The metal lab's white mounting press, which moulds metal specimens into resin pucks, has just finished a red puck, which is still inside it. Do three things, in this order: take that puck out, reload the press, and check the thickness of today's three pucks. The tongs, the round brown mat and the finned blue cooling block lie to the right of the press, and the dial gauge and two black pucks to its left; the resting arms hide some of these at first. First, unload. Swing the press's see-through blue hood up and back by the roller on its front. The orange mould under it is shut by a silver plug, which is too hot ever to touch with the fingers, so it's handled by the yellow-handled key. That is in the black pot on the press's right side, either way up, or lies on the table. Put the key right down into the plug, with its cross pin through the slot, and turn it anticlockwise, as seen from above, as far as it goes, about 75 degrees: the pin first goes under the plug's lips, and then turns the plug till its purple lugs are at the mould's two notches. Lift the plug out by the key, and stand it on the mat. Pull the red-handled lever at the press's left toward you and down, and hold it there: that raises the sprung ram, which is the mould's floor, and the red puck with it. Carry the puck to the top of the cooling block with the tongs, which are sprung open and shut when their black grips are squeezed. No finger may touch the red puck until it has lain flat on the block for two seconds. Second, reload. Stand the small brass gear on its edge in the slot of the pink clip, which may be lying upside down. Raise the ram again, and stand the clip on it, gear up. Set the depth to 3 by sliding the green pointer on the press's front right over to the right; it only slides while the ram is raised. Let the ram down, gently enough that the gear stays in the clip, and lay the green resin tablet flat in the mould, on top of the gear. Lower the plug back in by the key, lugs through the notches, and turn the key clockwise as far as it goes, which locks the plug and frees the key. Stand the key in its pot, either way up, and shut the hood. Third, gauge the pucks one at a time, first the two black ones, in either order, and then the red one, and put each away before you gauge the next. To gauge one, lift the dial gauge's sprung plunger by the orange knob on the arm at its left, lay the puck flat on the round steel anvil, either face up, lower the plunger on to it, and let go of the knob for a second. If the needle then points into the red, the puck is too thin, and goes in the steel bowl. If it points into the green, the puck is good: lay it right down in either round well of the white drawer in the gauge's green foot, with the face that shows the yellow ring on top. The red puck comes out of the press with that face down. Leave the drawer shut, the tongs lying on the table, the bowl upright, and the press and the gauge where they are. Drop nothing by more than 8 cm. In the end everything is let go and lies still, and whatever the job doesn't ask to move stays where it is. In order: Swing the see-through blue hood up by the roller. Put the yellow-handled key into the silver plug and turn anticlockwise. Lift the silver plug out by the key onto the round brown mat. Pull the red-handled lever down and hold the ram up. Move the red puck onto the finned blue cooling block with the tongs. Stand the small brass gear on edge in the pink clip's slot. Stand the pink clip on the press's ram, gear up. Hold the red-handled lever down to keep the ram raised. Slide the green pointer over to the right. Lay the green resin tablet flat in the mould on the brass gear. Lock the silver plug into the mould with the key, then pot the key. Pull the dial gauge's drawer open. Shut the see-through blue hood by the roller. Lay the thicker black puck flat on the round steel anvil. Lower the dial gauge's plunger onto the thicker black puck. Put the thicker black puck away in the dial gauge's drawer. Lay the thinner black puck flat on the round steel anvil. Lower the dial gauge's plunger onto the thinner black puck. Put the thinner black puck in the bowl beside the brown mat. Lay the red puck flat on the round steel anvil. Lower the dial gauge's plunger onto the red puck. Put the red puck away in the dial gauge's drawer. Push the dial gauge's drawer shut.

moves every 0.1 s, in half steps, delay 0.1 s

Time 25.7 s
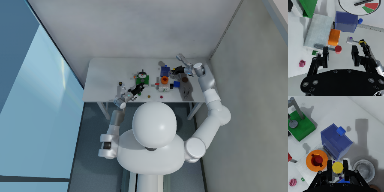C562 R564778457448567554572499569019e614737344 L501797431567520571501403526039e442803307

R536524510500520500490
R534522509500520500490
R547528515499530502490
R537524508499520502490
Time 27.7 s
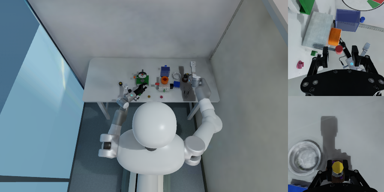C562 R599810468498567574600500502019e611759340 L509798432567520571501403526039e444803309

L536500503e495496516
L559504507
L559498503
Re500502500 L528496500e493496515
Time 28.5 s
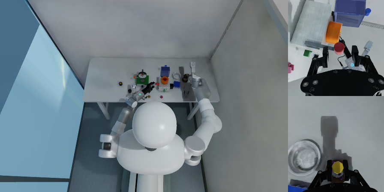C562 R599810468498567574600500502019e610759341 L524798434567520571501403526039e447801315

L522502511
L517502515e491492523
L513502513e486490524
L510504511
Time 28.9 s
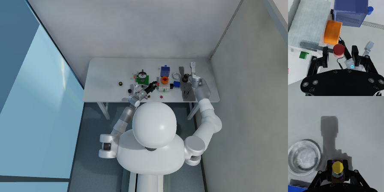C562 R599810468498567574600500502019e610759341 L528799437567520571500403526039e448801319

L511504509
L511502509
L511502509
L508502507e491494515
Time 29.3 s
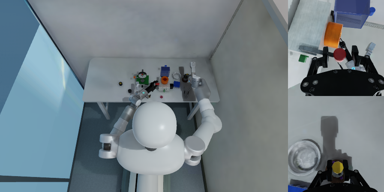C562 R599810468498567574600500502019e610759340 L530799439567520571501403526039e448800321

R500502500500500500518 L503500502500500500470e487494511
R500502500500500500518 L499500502501500503470
R500500500500500500513 L500500500500500500480
L500498500500500500491
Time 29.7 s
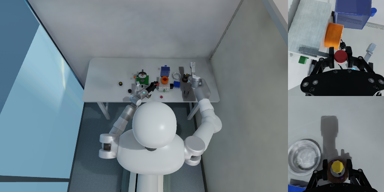C562 R598811468498567574600500502035e610759340 L530800439567520571501404526019e447799323

L500498500500500500491
L500498500500500500491
hold
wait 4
R500484481 L500500481
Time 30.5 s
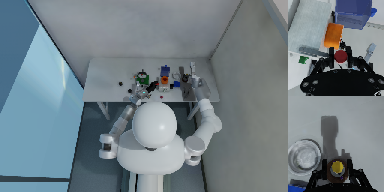C562 R598810468498567574600500502035e611759339 L530800439567520571501404527019e446799321

R501468463 L498504461
R503484445497508501519 L499510455
R499506432493514500519 L500516458
R493512446495508501512 L499514471
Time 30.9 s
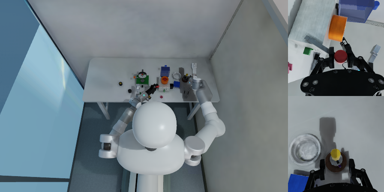C562 R599807457502569572600501496052e616762333 L530801431567521571501404527019e445801316

R495514450495510501500 L499518474
R498520438493516500500 L499522471
R495520446495510501500 L499522474
R495520446495510501500 L499514486
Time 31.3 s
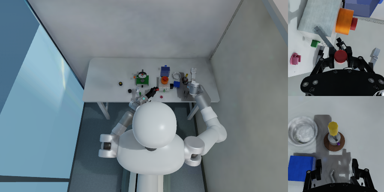C562 R598810447507572569599501488055e619766326 L530805427567520571501404526019e443802312

R500518442493514500500 L501506494
R494518448495512501500e501526471 L500504496
R499510471497506501500e497520482 L499504497
R496512476497506501500 L501504498
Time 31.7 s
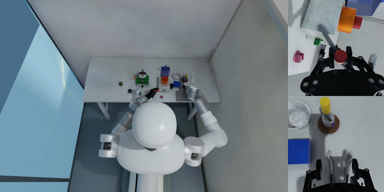C562 R598813437513574566598501480055e620770321 L530805426567520571501404527019e443802311

R498510473497508501500
R493510473497506501500
R499506478
R501506482497504501500
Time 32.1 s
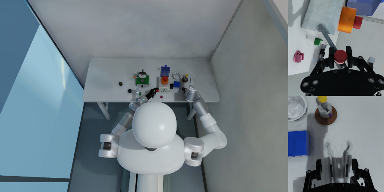C562 R597815432515575564597500476055e620772319 L530805426567520571501404527019e443802311

R503506483
R499504486499504502500
R502506485 Le491498504
R502506485498504499500 Le491498504
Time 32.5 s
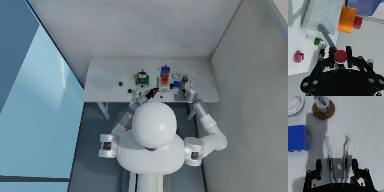C562 R597816429516576562597501474055e621772317 L530805426567520572501404526019e443802311

R502504489
hold
hold
hold
